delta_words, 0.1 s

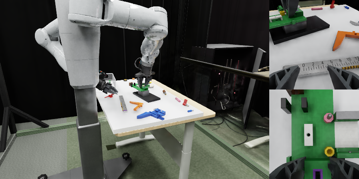R 59 351 1116, -14 97 22, 86 1 51, 36. L -119 372 1046, 87 49 1, 1 0 -100, 41. Camera 422, 0 32 95, 100 0 0

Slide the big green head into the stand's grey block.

R right 3 up 1 near 6 tipaway 0 close 36 L right 0 tipaway 0
